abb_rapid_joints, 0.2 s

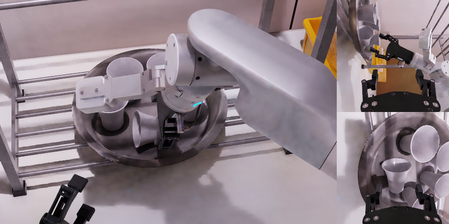R joints 82 6 -76 -53 -6 45 63, 628 -6 127, 41 15 -90, 91 -9 40, 63. L joints 11 14 -3 -119 -115 29 21, 469 126 183, 82 -57 1, -1 0 100, 69. Camera 116 76 782, 62 -12 -78, -18 -98 0
T_ROB_R: MoveAbsJ [81.6,5.8,-76.0,-52.6,-6.0,45.1,63.2], vmax, fine, tool0;
T_ROB_R: g_MoveTo 63.1;
T_ROB_L: MoveAbsJ [10.6,14.1,-3.3,-119.4,-115.2,29.0,20.7], vmax, fine, tool0;
T_ROB_L: g_MoveTo 69.4;

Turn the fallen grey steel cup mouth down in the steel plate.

T_ROB_R: MoveAbsJ [81.7,5.8,-76.1,-52.6,-5.8,45.2,63.0], vmax, fine, tool0;
T_ROB_R: g_MoveTo 62.4;
T_ROB_L: MoveAbsJ [10.6,14.1,-3.3,-119.5,-115.3,29.0,20.8], vmax, fine, tool0;
